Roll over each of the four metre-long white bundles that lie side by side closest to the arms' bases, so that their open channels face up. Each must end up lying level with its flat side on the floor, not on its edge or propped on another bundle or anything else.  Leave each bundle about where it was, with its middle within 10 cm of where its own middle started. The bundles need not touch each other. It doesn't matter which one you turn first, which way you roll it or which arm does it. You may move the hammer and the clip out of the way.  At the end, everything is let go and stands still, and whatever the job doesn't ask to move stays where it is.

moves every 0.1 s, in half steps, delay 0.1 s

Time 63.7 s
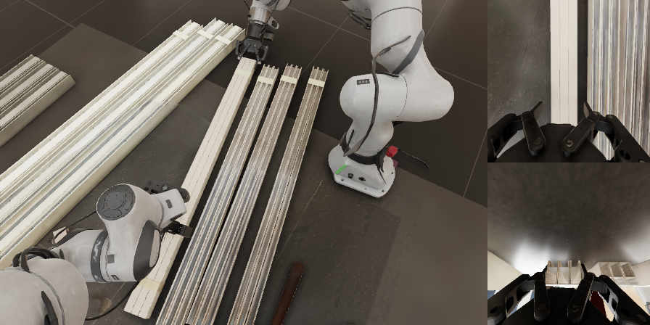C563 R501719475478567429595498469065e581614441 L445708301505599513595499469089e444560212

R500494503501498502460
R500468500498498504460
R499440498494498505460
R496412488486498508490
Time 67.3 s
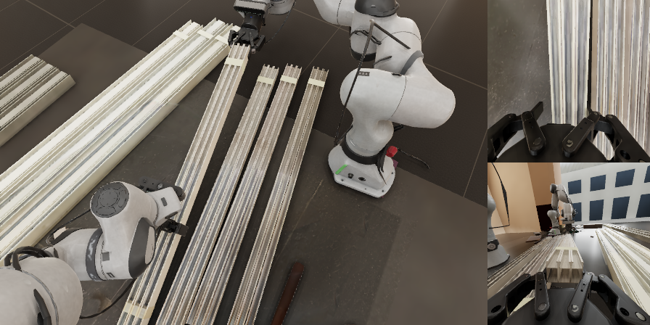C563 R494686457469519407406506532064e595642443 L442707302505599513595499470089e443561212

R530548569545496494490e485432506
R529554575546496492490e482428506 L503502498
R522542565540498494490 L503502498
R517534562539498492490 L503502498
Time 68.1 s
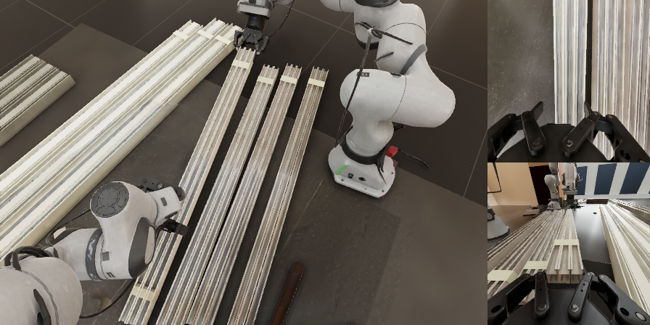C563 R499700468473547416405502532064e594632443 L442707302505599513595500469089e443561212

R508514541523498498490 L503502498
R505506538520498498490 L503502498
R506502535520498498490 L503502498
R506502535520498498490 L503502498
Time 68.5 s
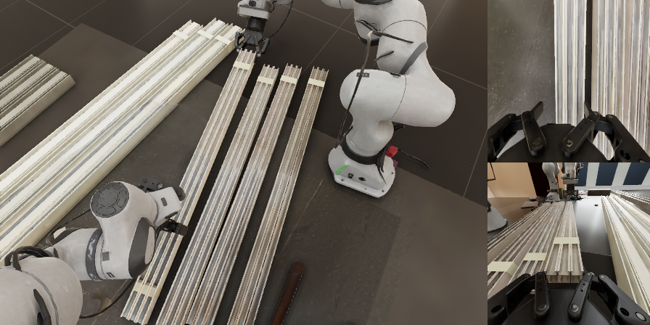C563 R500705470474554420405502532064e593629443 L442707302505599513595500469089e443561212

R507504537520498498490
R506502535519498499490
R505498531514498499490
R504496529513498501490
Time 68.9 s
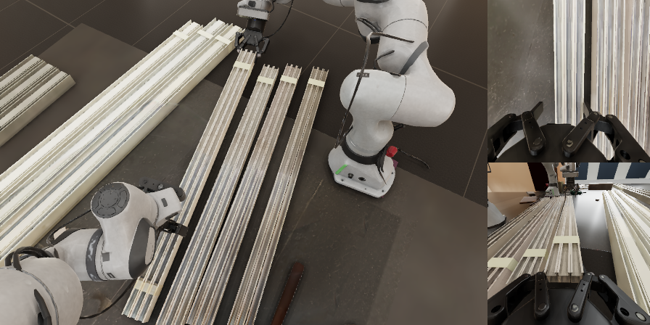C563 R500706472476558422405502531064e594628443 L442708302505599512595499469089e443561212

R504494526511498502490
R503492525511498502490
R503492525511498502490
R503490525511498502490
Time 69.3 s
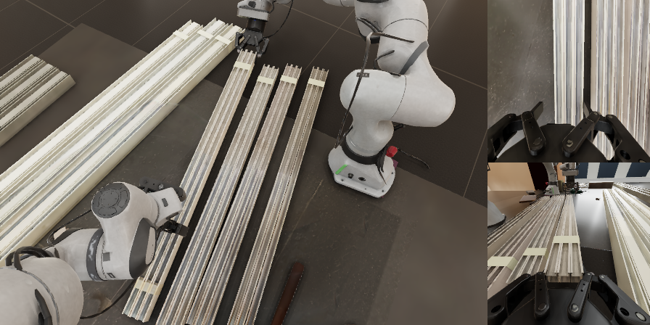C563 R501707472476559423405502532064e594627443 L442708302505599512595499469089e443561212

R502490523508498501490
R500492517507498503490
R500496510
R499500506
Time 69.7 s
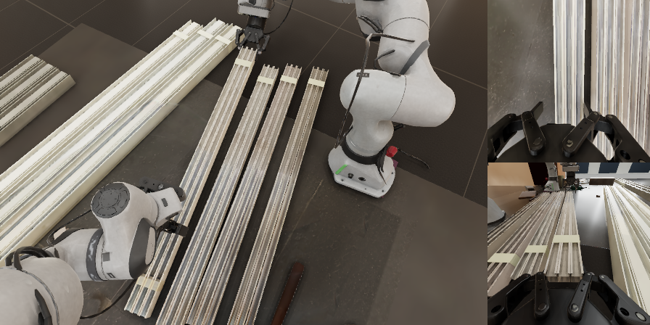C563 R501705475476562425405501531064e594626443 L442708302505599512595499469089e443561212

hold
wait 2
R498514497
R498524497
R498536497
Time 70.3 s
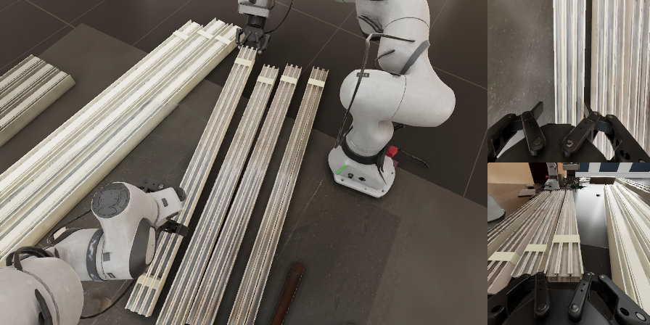C563 R501706476476563426405500531064e593626443 L442708302505599512595499469089e443561212

R496544495
R495548496
R494546495
R494544495
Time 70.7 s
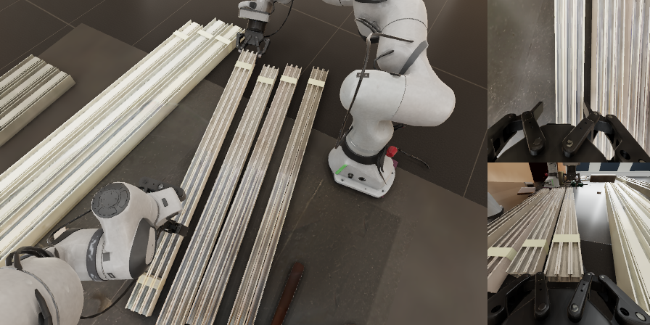C563 R502711476476563426405500531064e593628443 L442708302505599512595499469089e443561212

R493542493
R493538493e480514500
R493536493e480510500
R491524491
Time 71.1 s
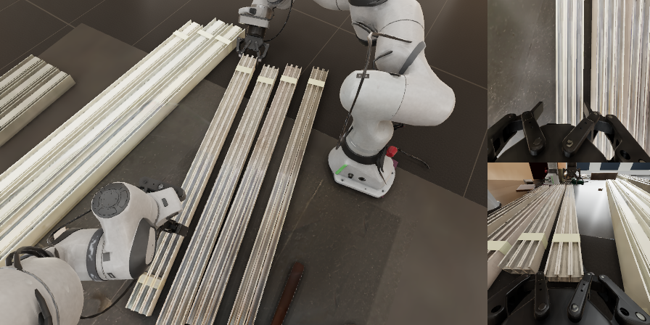C563 R502717476476563426405500531064e591631443 L442708302505599513595499469089e443561212

R491512491
R491502491494500502516
R493502490494502502516
R495498494494502502516
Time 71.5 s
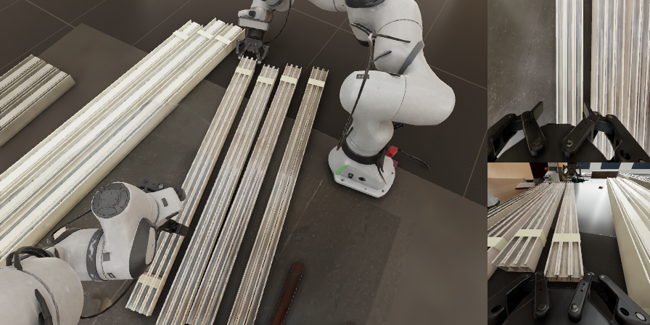C563 R501719477477564426405500530066e590631443 L442708302505599513595499469089e443561212

R497494492494502499511e490490500
R504478502494502499500e487484499
R508464511495502496500
R509434509496500495500 L500466500
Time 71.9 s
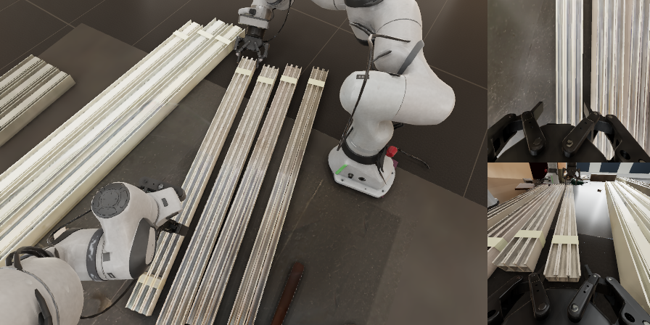C563 R501717478475563426405497531080e589630443 L442708302505599513595499469089e443560212

R508410501496500495500 L500434500
R506400488495500494508 L499408498
R504398478494500495508 L496394491
R504412468493502493506 L494398485
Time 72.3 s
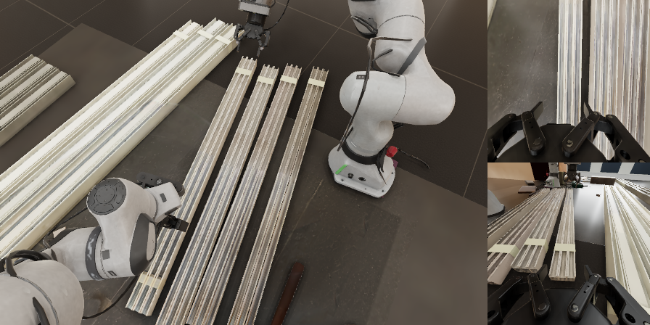C563 R500704481475563427404496529085e588624443 L443701304505599515596499471089e446558208

R505424462491504491500 L494408482497504502500
R508444460491506491500 L498428480496504501500
R509458461491506491500e539480496 L499444481494506499500
R510478466490506493500e535492497 L500466480494506499500
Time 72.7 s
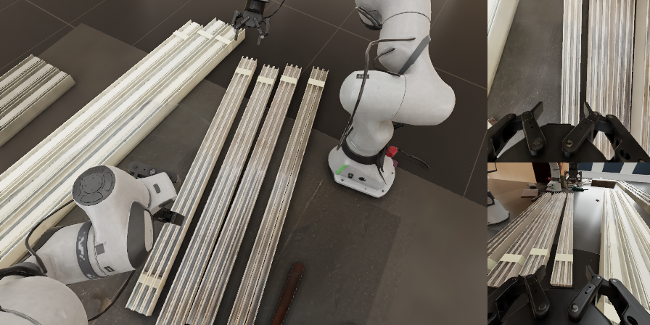C563 R499691479476564427404496528088e590617442 L442688304504599516596501472089e454554201

R512494472490506493500 L502480482494506499500
R514506475491506491500 L503490483493504497500
R511508477491506491500 L503496483495504496500
R509508479491506491500 L501496484495504496500
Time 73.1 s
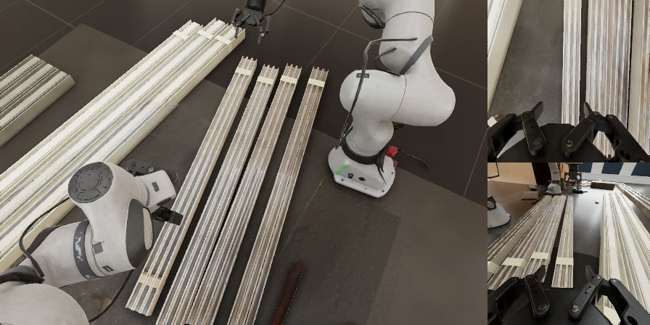C563 R500689478475563427404496528088e592615442 L442685304503599516596502471089e457553198

R508506480493506493500 L501496484495504496500
R507506483494504495500 L501496487496504498500
R505504489495504496500 L501494492
R501504494 L502496496
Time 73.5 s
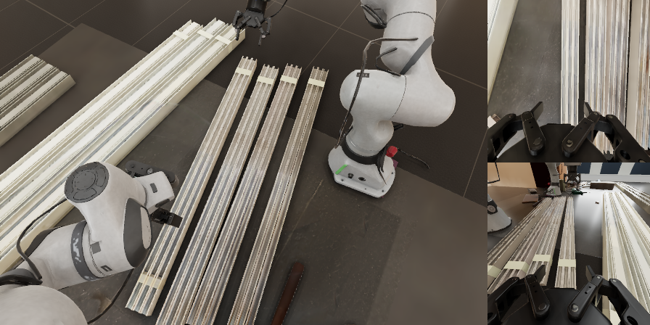C563 R501689476476562425405499530088e593615442 L442685302504599514595500470089e457553198

hold
R496502501
R495502504
R495502504
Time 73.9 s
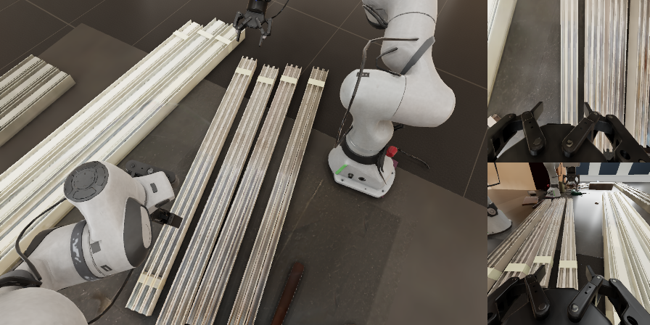C563 R501689475476561425405501531088e594616442 L442685302504599513595500469089e458553197

R496502505
R497502507
R499502506
R499502506
R499502506
R498502504
R497502502
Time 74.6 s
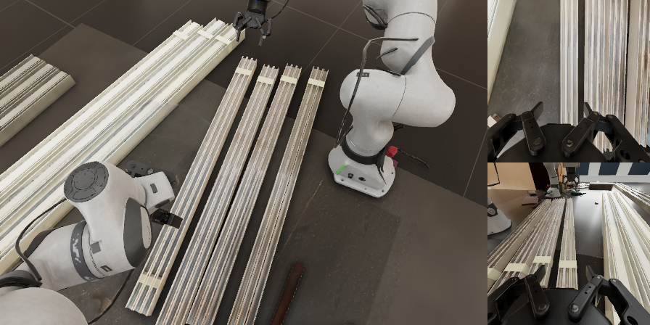C563 R501689475476561425405500531088e594616442 L442685301505599513595500469089e458553197

hold
hold
hold
hold
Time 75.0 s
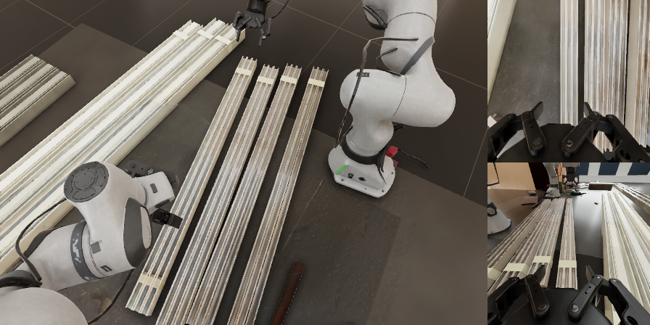C563 R501689475476561425405500531088e594616442 L442685301505599513595500469089e458553197

hold
hold
hold
hold
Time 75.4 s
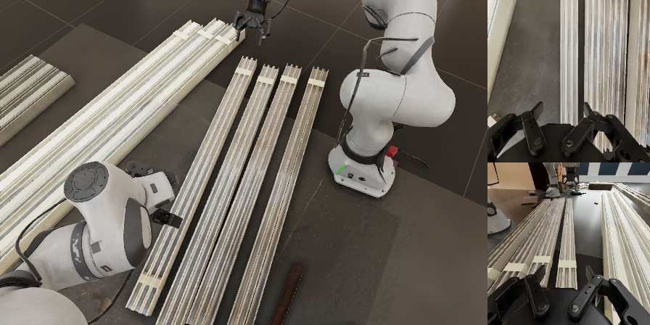C563 R501689475476561425405500531088e594616442 L442685301505599513595500469089e458553197

hold
hold
hold
hold
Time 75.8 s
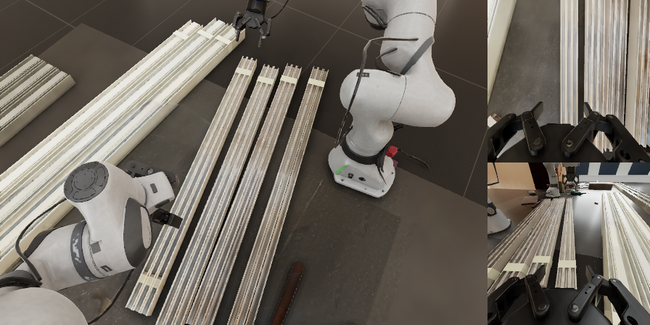C563 R500689475476561425405500531088e594616442 L442685301505599513595500469089e458553197

done
